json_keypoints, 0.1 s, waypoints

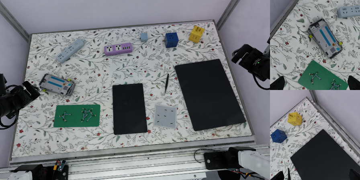R 355 -436 256, 66 -15 -74, -50 -82 -28, 94. L 295 403 196, 51 9 -86, 52 -83 22, 94. Camera 62 1 790, 36 -2 -93, -8 -100 0
{"right": {"points": [275.7, -418.9, 344.5, 383.1, -389.6, 271.9, 326.5, -483.1, 239.9]}, "left": {"points": [234.0, 393.2, 298.5, 324.4, 356.5, 208.5, 265.6, 450.5, 182.9]}}

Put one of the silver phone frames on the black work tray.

{"left": {"points": [299.1, 384.3, 286.9, 382.6, 358.3, 187.0, 301.9, 435.1, 164.2]}}
